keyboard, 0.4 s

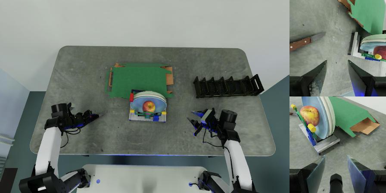R 250 812 292, -64 52 57, 66 -1 75, 39. L -249 837 286, 56 72 42, 73 -67 17, 39. Camera 959, 1 90 44, 100 -2 0

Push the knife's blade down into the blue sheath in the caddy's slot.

L> a12 f7 k10 q13 l4
